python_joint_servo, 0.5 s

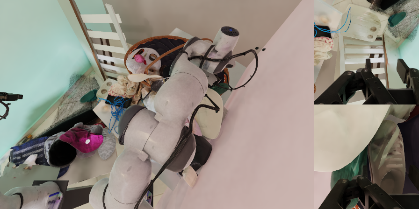R joints -29 30 -7 -80 4 112 13, 589 -654 270, 3 -3 -100, 77 64 0, 66. L joints -32 -54 31 -151 31 128 -13, 422 266 406, 47 -7 -88, 16 99 0, 45. Camera 96 -374 975, 44 0 -90, -1 -100 0
right.servo_j([-0.509, 0.516, -0.119, -1.403, 0.062, 1.958, 0.228])
right.gripper.move(0.066)
left.servo_j([-0.564, -0.946, 0.537, -2.635, 0.541, 2.229, -0.223])
left.gripper.move(0.045)

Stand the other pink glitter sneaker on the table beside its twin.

right.servo_j([-0.510, 0.516, -0.118, -1.403, 0.062, 1.953, 0.228])
right.gripper.move(0.026)
left.gripper.move(0.044)
